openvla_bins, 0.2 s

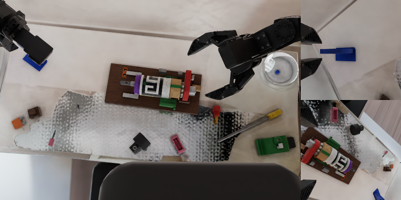R 107 -63 724, -59 29 75, -38 -92 6, 100. L -352 -161 801, -21 5 98, -60 78 -17, 32. Camera 855, 0 -21 -98

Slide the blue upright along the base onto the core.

128 128 128 128 128 128 237 127 127 128 127 127 128 71
